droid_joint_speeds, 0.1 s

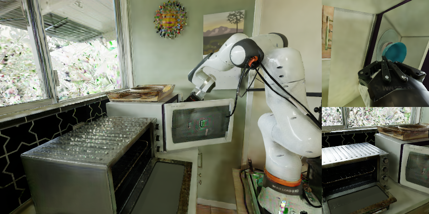R joints 19 10 -69 -120 62 121 -17, 505 -349 175, 60 27 -75, 70 28 66, 3. Camera 239 661 476, 37 -90 -22, -93 -37 -4

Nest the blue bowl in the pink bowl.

[-0.02, 0.06, 0.05, 0.03, 0.07, 0.01, 0.01, 1.00]
